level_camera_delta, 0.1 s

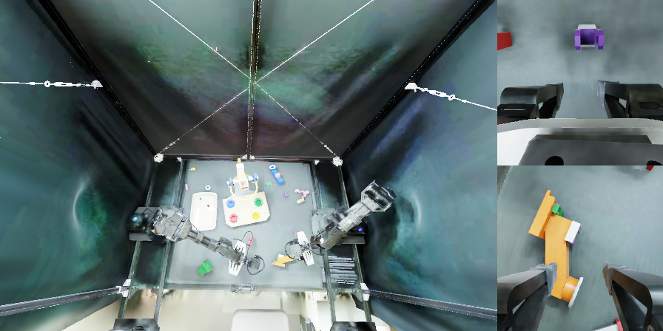R 246 1154 76, -52 85 -11, -22 -2 97, 42. L -37 1209 49, 0 100 0, -27 0 -96, 36. Camera 1240, 2 90 44, 100 -2 0

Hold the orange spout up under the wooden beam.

R500501499500500500501 L500500500500500500501
